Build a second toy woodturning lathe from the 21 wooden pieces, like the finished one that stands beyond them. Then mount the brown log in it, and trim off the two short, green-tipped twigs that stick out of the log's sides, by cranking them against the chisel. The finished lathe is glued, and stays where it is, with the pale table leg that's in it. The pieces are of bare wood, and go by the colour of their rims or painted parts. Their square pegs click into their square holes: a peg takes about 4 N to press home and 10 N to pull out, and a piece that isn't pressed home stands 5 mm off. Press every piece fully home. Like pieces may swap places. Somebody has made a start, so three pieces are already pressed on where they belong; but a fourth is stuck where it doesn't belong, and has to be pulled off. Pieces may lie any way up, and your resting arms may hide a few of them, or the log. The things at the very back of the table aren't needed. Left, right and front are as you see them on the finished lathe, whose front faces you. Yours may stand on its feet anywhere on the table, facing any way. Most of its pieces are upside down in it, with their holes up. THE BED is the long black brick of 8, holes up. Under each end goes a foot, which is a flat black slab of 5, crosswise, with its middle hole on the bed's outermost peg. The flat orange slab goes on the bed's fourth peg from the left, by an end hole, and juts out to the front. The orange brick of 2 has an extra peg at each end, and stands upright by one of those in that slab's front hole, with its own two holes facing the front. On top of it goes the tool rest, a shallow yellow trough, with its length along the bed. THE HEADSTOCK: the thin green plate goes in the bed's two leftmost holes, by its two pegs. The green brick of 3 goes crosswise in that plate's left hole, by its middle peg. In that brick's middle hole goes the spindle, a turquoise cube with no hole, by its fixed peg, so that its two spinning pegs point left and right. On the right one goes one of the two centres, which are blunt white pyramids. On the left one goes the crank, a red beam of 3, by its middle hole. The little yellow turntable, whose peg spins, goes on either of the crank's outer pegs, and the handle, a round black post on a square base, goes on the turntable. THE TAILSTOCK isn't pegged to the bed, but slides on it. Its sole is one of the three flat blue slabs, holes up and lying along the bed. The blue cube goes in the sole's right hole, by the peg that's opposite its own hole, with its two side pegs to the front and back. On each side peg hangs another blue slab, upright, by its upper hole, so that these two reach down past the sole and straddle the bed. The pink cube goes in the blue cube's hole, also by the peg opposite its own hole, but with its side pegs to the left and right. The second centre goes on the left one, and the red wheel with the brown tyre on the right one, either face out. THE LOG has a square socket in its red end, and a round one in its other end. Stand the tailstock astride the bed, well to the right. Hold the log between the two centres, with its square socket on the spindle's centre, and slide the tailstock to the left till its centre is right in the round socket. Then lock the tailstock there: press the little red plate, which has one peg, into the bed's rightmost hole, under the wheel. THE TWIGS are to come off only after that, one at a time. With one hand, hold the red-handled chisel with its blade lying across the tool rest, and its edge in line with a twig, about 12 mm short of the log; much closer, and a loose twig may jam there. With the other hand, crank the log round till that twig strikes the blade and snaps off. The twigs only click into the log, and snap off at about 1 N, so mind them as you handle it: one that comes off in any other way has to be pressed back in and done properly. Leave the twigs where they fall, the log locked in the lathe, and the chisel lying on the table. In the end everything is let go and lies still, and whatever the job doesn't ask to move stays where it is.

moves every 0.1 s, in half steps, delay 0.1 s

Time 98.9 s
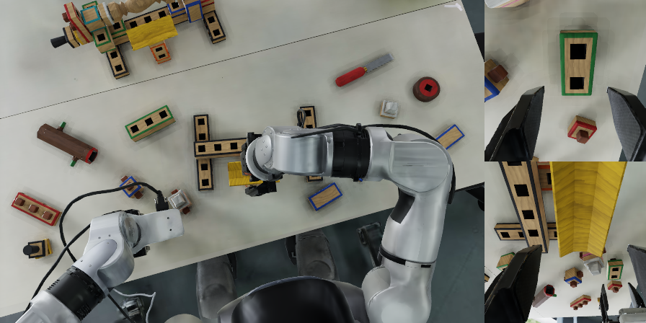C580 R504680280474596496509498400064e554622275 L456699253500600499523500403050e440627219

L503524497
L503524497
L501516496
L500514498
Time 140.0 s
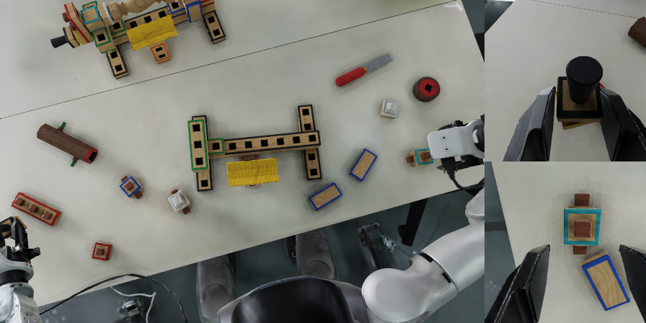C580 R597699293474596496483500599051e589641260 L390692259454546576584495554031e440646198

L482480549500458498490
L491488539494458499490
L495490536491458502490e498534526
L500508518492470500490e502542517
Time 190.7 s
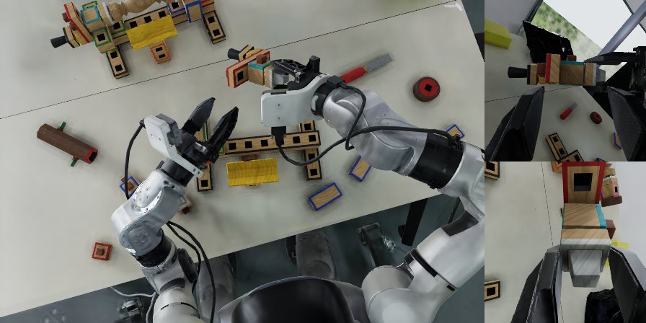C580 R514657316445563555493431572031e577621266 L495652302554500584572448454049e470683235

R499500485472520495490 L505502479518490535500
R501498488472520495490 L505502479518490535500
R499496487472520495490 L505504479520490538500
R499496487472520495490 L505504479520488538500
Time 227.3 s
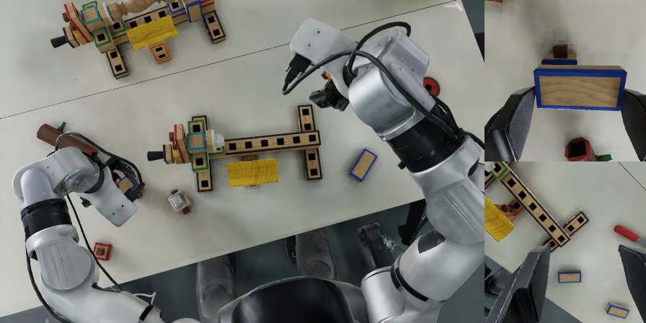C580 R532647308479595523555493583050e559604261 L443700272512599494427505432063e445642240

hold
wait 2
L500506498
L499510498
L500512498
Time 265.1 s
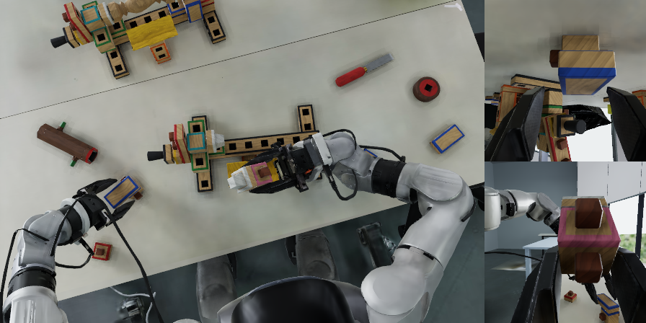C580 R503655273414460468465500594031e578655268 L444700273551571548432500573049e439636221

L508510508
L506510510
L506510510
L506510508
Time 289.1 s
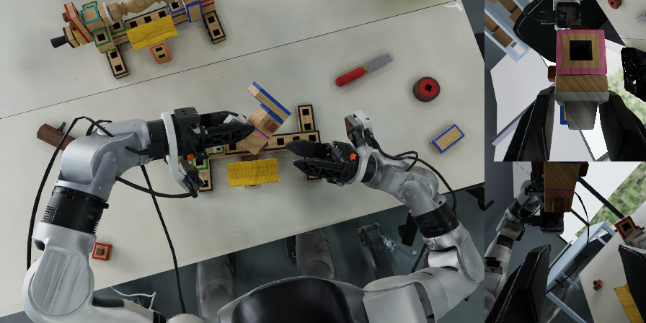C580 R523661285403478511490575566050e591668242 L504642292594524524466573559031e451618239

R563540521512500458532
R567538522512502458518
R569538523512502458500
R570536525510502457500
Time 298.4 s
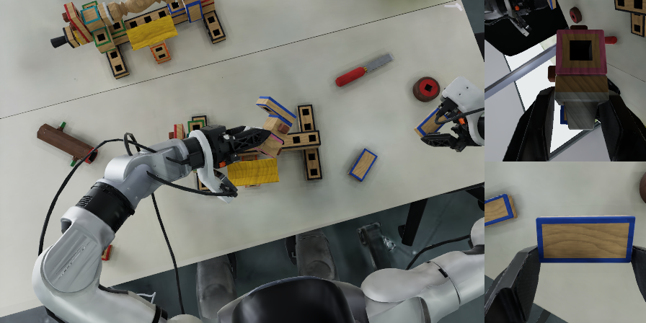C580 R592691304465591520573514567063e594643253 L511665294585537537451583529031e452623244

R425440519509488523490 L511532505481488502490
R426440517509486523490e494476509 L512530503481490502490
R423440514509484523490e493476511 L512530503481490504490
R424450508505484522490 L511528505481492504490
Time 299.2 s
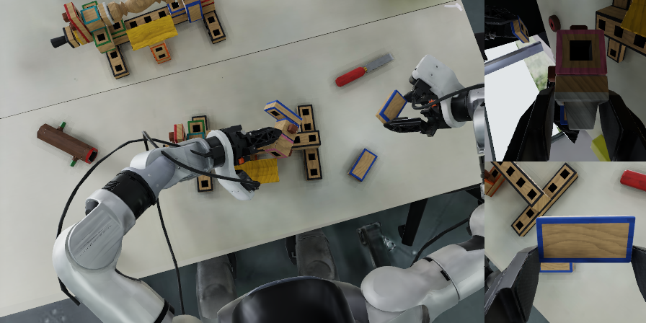C580 R566676307441580514555527579063e591640257 L517675296579549536446584503031e457626250

R416448498507482520490 L518512504481494502490
R418448497507482520490 L518508504481494502490
R417454494508480518490e488486514 L521492505485496501490
R421460493508482516490e488486514 L524482504489498502490
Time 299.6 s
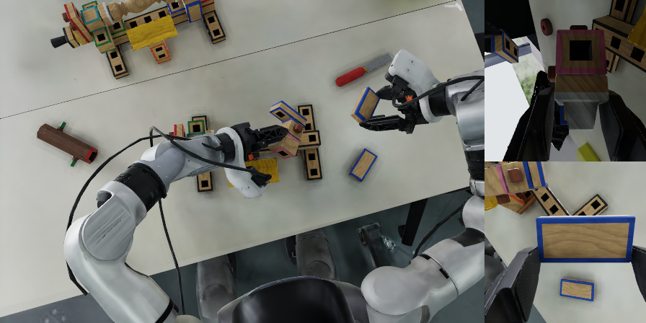C580 R553670306433574508544531584063e589640260 L520677296577554533445583492031e460626252

R429472489506482516490 L523476506494498501490
R443478490505486514490 L520478503494498499490
R452484495506490510490 L512486503
R461488499508494508490 L506490501
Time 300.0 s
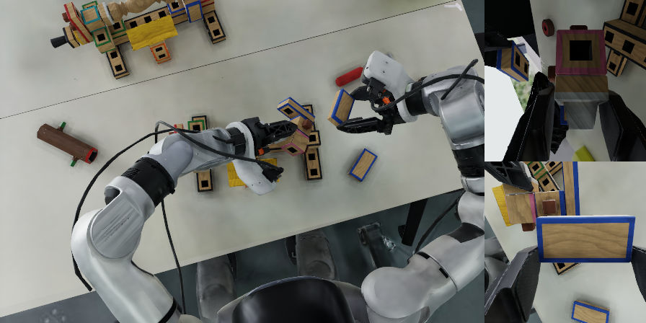C580 R543670304429571503536533587063e588640262 L523674297577555532445583489031e462625253

R467488500508496508490 L504494501
R471488501508496508490 L502496500
R473486502508496508490 L502496500
R477486503508496508490 L502496500
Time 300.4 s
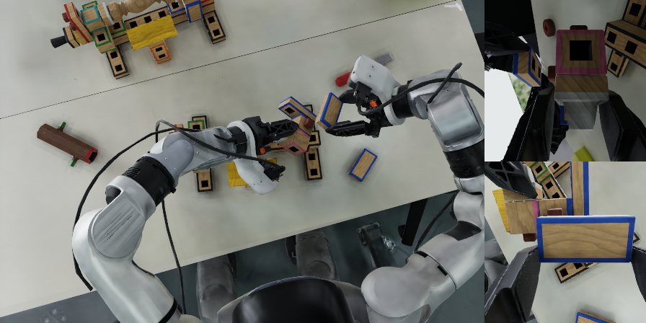C580 R540672303429570502535533587063e587641262 L523673297577555532445583488031e462624253

R477486503508496508490 L502496499
R475486502509496506490
R479482503509496506490
R485478503507496506490
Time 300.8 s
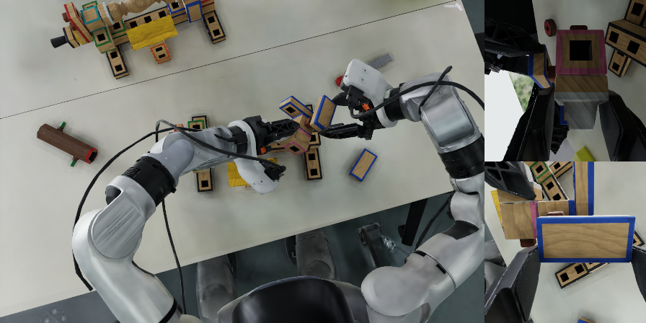C580 R538674303428570502534533588063e587642263 L523673297577555532445583489031e462624253

R488476505506498508490
R489478504506498508490
R488476505506498508490
R488476505507498506490
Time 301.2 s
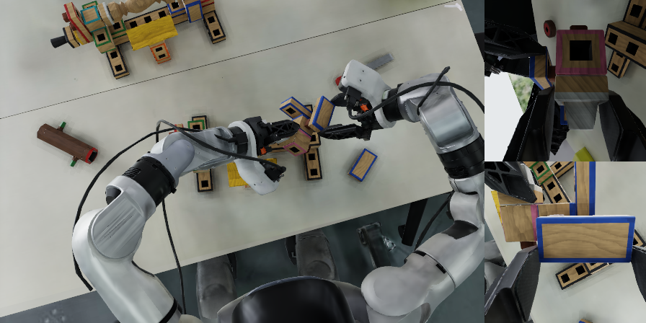C580 R537674303428569502534533588063e587643263 L523673297577556532445583489031e462624253

R491480504507498506490
R495488503
R498494501
hold
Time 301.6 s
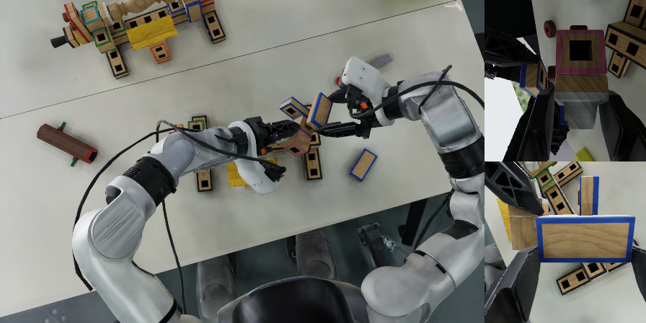C580 R536671303426567503532532589063e587642263 L524673297577555532445583489031e462624253

hold
hold
R500502498
R499504498
R497506497498498500490
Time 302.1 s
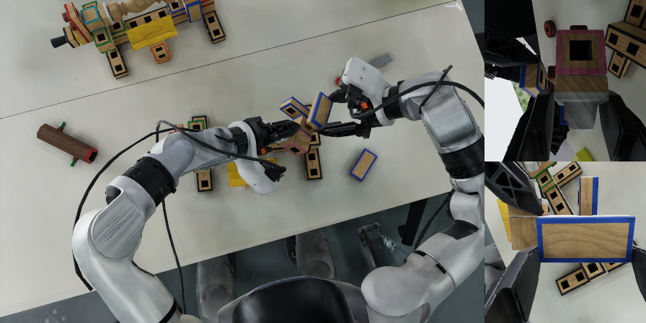C580 R536671303426567503532531589063e587642263 L524673297577555532445583489031e462624253

R497506497
R499508498
R499508498
R498508500
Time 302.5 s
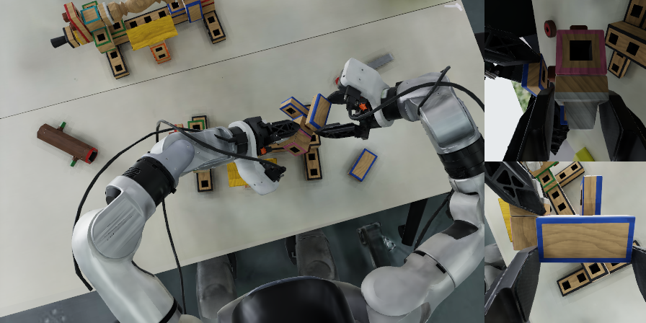C580 R536672303426567502532532589063e587643263 L524673297577555532445583489031e462624253

R496508499
R496508499
R497508497
R497506497
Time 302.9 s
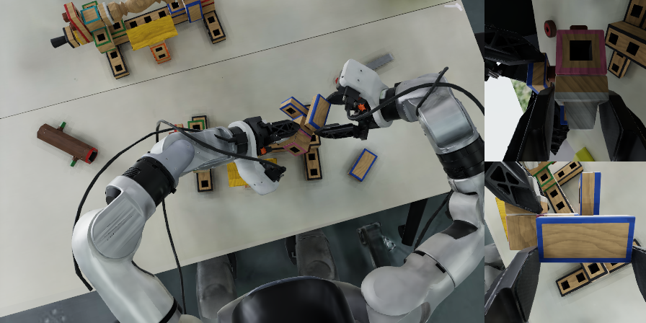C580 R535673303426567503532532589063e587643263 L524673297577555532445583489031e462624253

R497504497
R496502499
R498502500
hold
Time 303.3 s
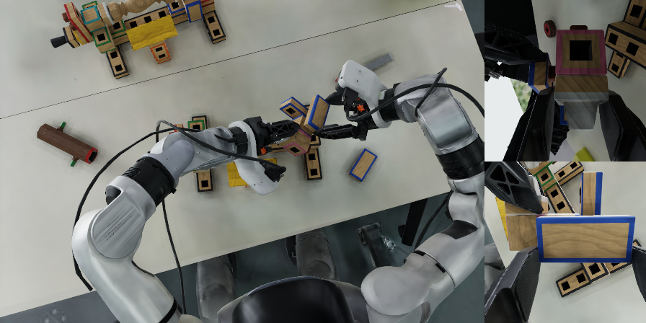C580 R535673303426567502532532589063e587643263 L524673297577555532445583489031e462624253

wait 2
R498506500
R497508497
R495510497498500500490
R495510497
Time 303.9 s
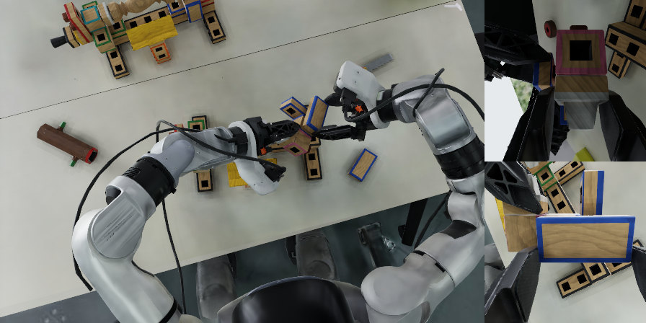C580 R534674302426567502532532589063e586644263 L523673297577556531445583489031e462624253

R495512497
R495512497
R493514494496500499490
R493514494 L502496500
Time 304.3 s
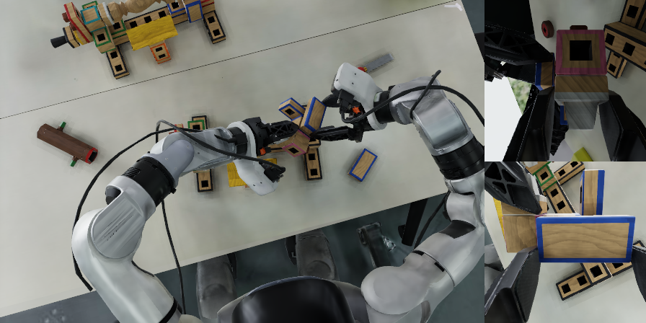C580 R534675302426567502532532589063e586645263 L523674297576557531444582488031e462624253

R495512495 L502496500
R497510495 L502496500
R499508496
R499508496
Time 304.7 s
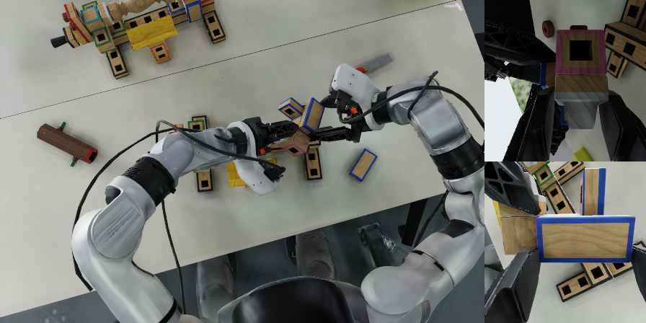C580 R533676302426567502532533589063e586645263 L523674297577556531444582488031e462624253

R499508496
R499508496
R499508496
R499506496 L501496502
R499506498 L501496502
R499506498498498501490 L501496502
R499506498495498503490 L501496502
R499506498 L502498500
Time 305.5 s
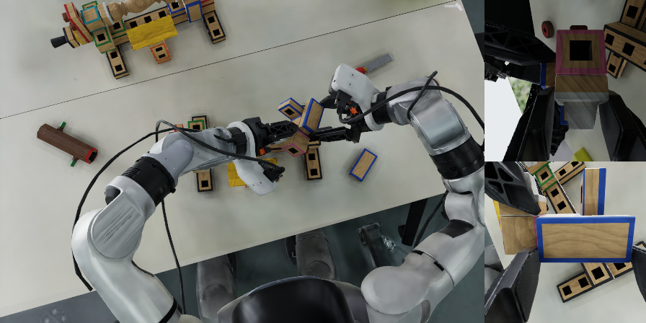C580 R533676302425567501532533589063e586645263 L523674297576556531444582488031e462624253

R501506496
R501502496
R503496497
R506492499500500500490
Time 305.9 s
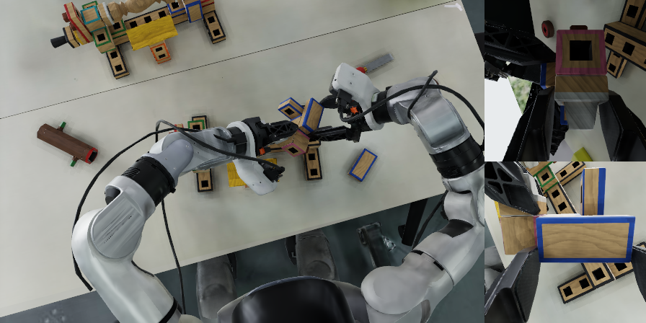C580 R533676302425566501531535588063e586645263 L523673297577556531445582488031e462624253

R508490500
R506492501
R504494501
R502496500 L498504500
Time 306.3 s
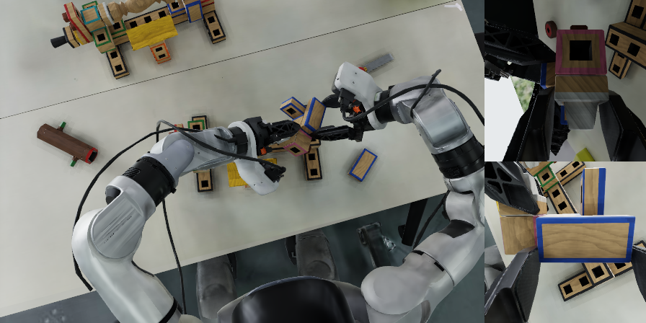C580 R534675302425566501531535588063e586645263 L524673297577555532446583489031e462624253

L498504500
L498504500
R502496500 L498504500
L498504500
L498504500
L496504499
L498504500
L498504500
L498504501
L498504501
L498504501
L496504501
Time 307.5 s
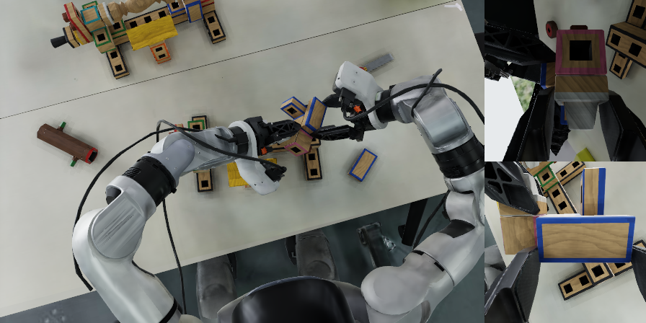C580 R534675302425566501531535588063e586644263 L524672297577555532446583489031e462624253

L496504499
L498504500
L498504500
L498504500
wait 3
R500502500 L498502500
R498502500 L500500500
R498502500500500500520
R498502500500500500520
R498502500500500500516
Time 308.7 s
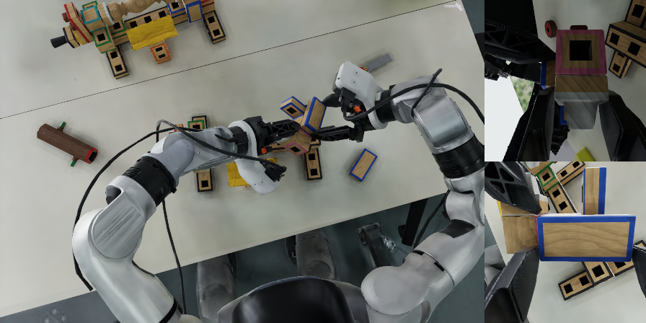C580 R534675302425566501531535588073e586644263 L523673297577556532445583489031e462624253

L505496497
L503496497
L503496497
L502496499
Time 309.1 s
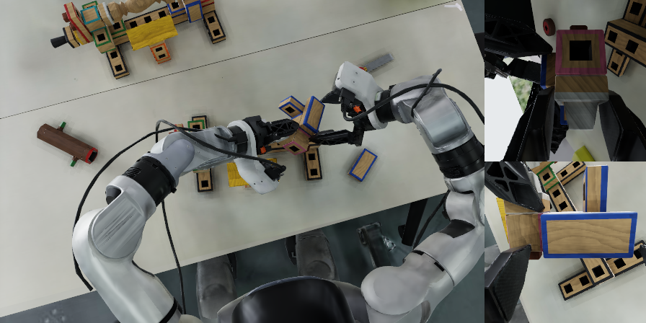C580 R534675302425566501531535588082e586644263 L523673297576556532445583489031e462624253

R516486500 L490492498500498498490
R535470500 L479488495499494496490
R554470497501500486500 L456480494499486494490
R563484495501500471500 L440476492498482493490
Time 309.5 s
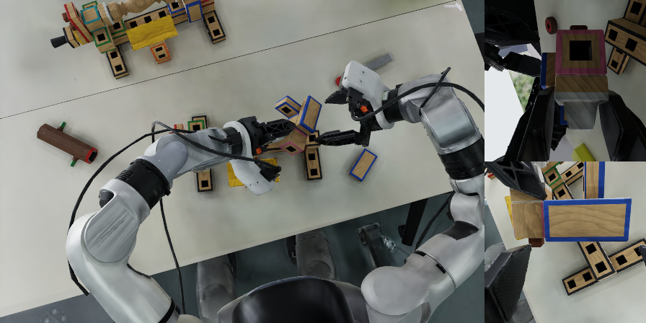C580 R538670301425567500530534589082e587642262 L519671297577554535447584486031e459623250

R557510487497500460500 L432472492498478493490
R547530483496500456500 L433474488496480493490
R542542479497502454500 L433478488494480492490
R542544479499504452500 L433478488494480492490
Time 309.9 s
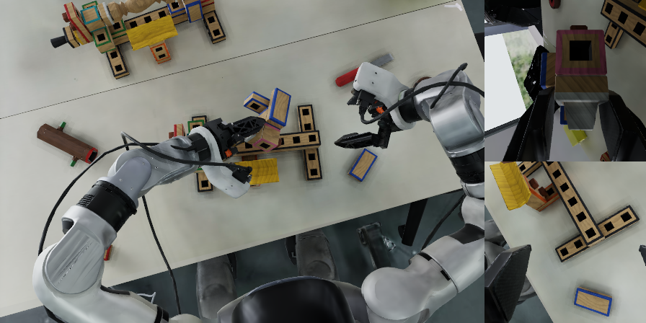C580 R546672299442582499537527589082e588637261 L506665297573550547454586479031e451621241

R542548479499506452500 L433478488494480492490
R544548480501508453500 L433478488494480492490
R548552479501510453500 L435478488494480492490
R552552480501510453500 L435478488494480492490
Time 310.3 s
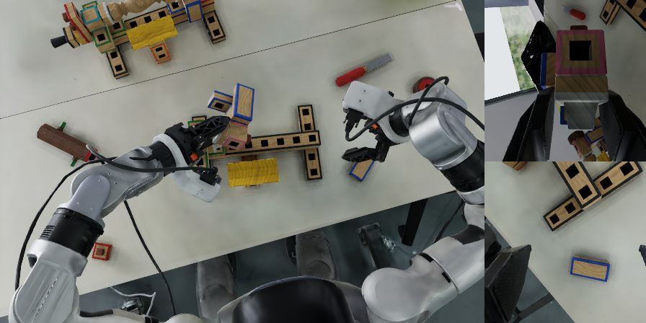C580 R552680294466594500545517588082e588637261 L492660296568548556461588472031e446621232

R554558480501512453500 L434478490494480492490
R552560480500512457500e497504505 L440480494494482492490
R539546485500508467500e497502503 L458486496495488495490
R525540483496506481500 L480494497497494497490
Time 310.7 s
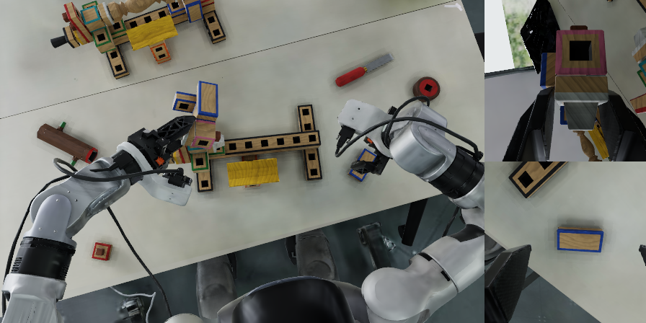C580 R560689291490599502552504585082e588638261 L481656294563546563468589466031e443622225

R521540491497504487500 L497498497
R514536493498504491500
R510526500501502494500 L504502499
R508522500
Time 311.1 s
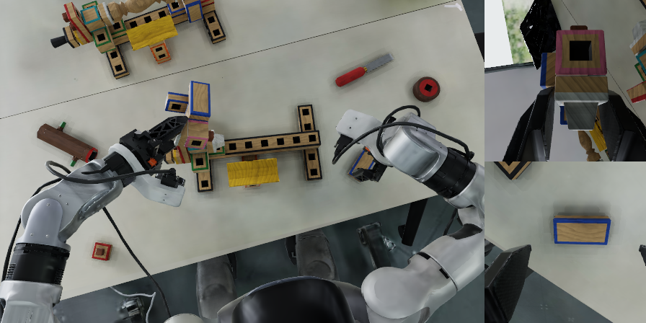C580 R563695289496600500554502584082e588640262 L480655294562546563469589466031e443622224

R508518502501502494500
R506518501e498492501
R506518499e498488501
R510522494497504495500
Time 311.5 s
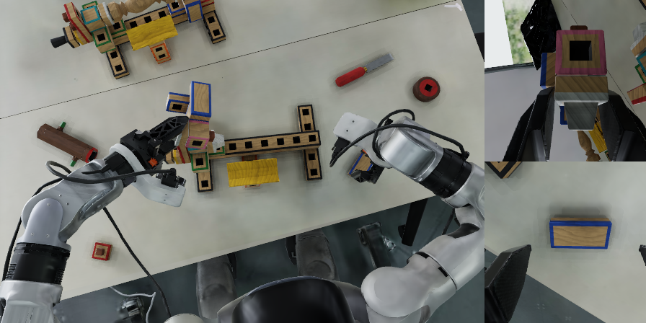C580 R563698290498600502553500585082e587641262 L480655294563546563469589465031e443622224

R510520492497502495500
R509512498
R507506498
R506504499
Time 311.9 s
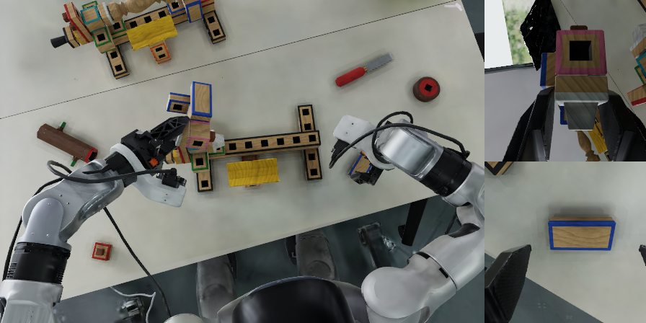C580 R563700289499600501554500584082e587641262 L481655294563546563469589465031e443622224

R505504497
R507504498
R504504499
R504502499
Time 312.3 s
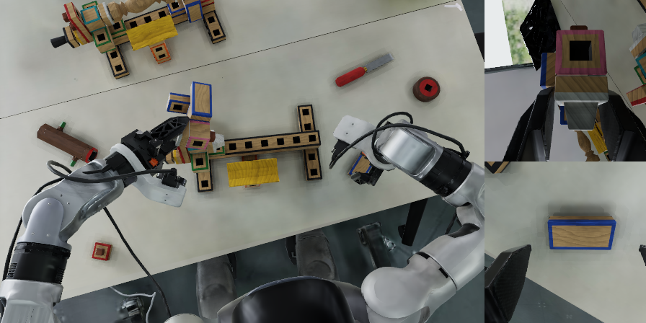C580 R564700289499600501554500584082e588641262 L481655294563546563469589465031e443622224

hold
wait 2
R500508502
R500516502
R500520502
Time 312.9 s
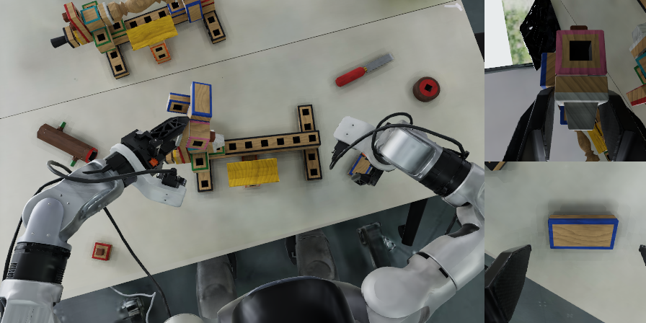C580 R564702288500600500554500584082e588641262 L481655294563546563469589465031e443622224

R497520503
R497522503
R497522503e497498503
R499514504e497492503
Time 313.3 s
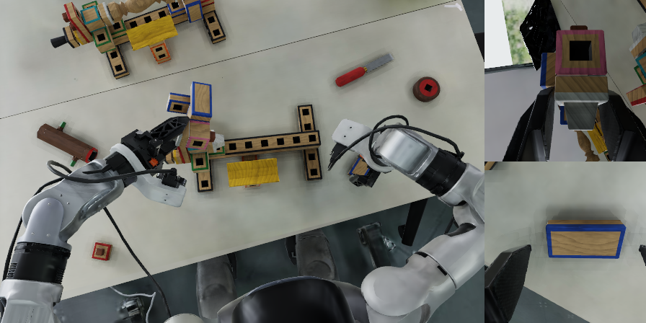C580 R564706289500600501554499584082e587643262 L481655294563546563469589465031e443622224

R496514499
R499518498
R498516500
R496516499
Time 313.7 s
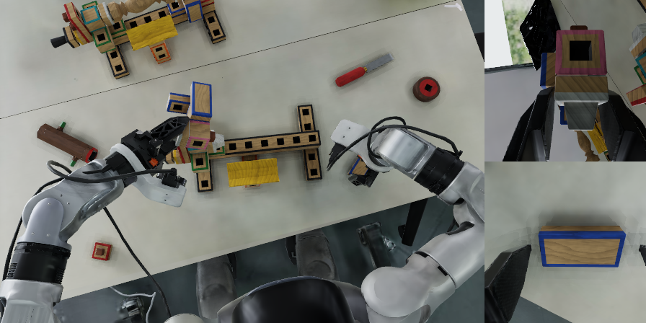C580 R564708289500600501554499584082e587643262 L481655294563546563469589465031e443622224

R498514500
R498512501
R498510501
R498506501502500500460
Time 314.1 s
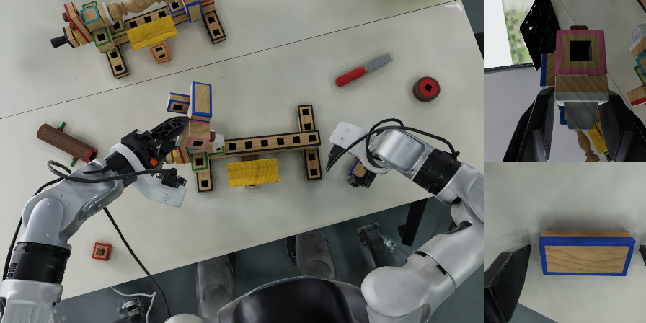C580 R564710288499600500554500584082e587644263 L481655294563546563469589465031e443622224

R500502502502500500460
R498502500500500500460e498492501
R500502500500500500460
R500502498500500500460
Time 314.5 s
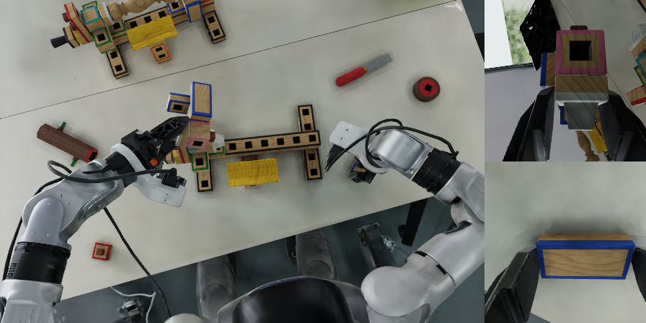C580 R564710289500600501554499584063e587644263 L481655294563546563469589465031e443622224

R500502498500500500460
hold
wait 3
R500492500 L503490503498500493490
R502482500 L509480504495500485490
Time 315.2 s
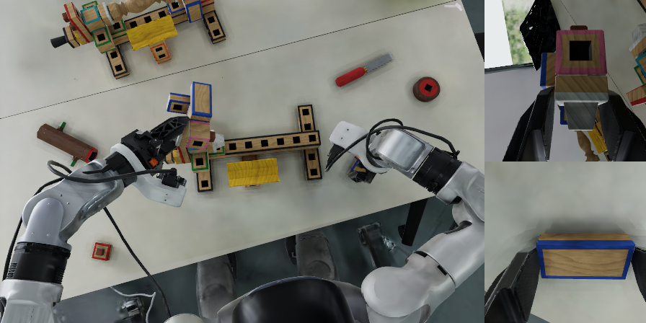C580 R564710289499600501555499584063e587642263 L481655294563546562470589465031e443622224

R496454501500500502490 L512472511495498476490
R487430501501500506490 L515468514495498470490
R482426500500500508490 L513470513495498470490
R472430497501498515490 L513470515497498470490
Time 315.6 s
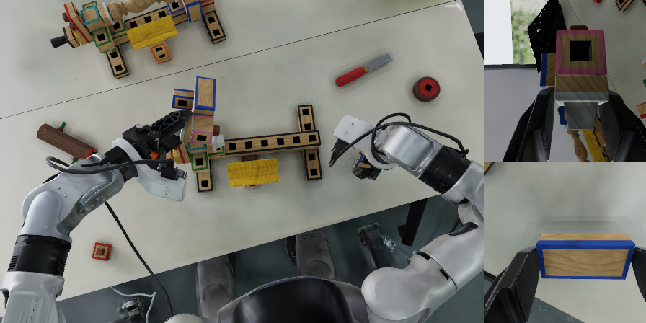C580 R564701290498600503556499583063e587638262 L483652296569540561484590460031e443622227

R461430499504496519490 L511470515496500472490
R454426501505496524490 L513470515497500470490
R465446500502496517490e500466492 L508474510499498479490
R461448501503496521490e500468490 L508476510499498477490
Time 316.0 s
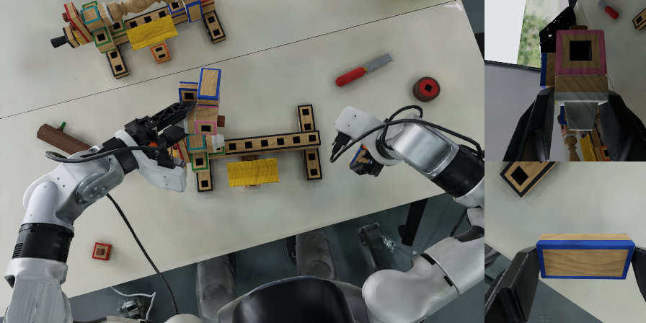C580 R557689291487599506554502584063e588633260 L485649298573531560498590456031e444623230

R456450496502496525490 L509476513498498475490
R448446494503496530490 L509476514497498470490
R442436501507498532490 L510472517497498468490
R435430505510498537490 L512470517496498464490
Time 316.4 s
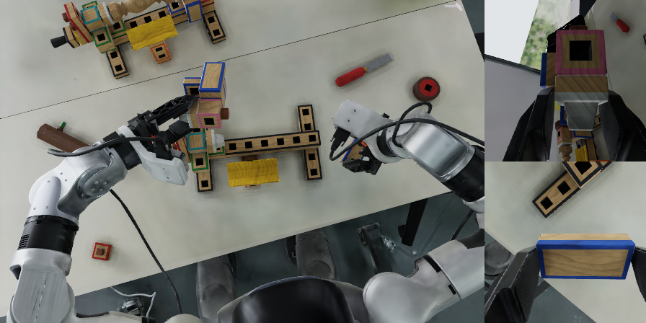C580 R551681291475596508552507585063e588630258 L487648300576524560510587453031e444624232

R445442507509498533490 L511472515499498469490
R446440510512500536490 L510470517498498467490
R443434513513500538490 L512470517496498464490
R453444509511500531490 L509474514499498471490
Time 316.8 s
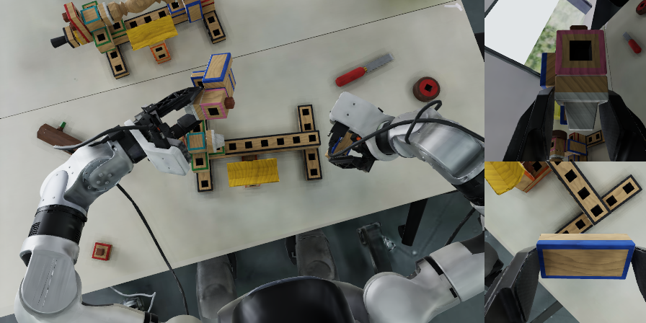C580 R541671292454588514550512586063e589628257 L490646303579510560529580448031e445627236

R452440511512502534490 L509472514499498469490
R451434515513504540490 L510474517496496464490
R448422518515506547490 L516472520494496457490
R450422519517508547490 L516470520494496455490
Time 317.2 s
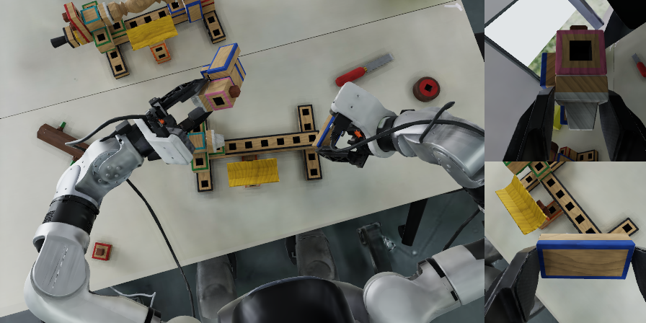C580 R534662294438576521549516586063e590628254 L492644306579498562546570445031e447630240

R458424521517510547490 L518474519494498455490
R462426520519508548490 L516474518496498456490
R468428521519510548490 L517474516496496456490
R477430525522504546490 L517474516496496456490
